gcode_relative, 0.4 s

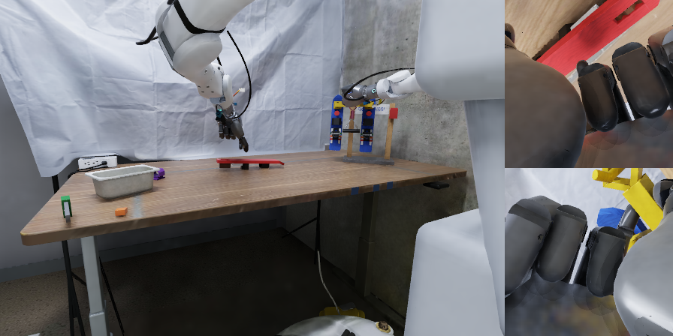R 643 -401 300, 68 -65 33, -69 -72 1, 17, tips -66 -152 218, -66 -176 218, -31 -144 124, -10 -148 122, 4 -150 111. L 631 149 97, -1 -15 -99, 99 -10 0, 66, tips -61 124 229, -59 203 230, -23 143 133, -3 147 129, 11 154 117. Camera -321 512 228, 90 -39 -20, -40 -92 0

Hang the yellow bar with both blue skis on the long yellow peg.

T1 G91 G1 X2.1 Y-1.0 Z-2.9 A0.0 B0.0 C0.0 S0.0
T2 G91 G1 X0.0 Y0.0 Z0.0 A0.0 B0.0 C0.0 S68.0
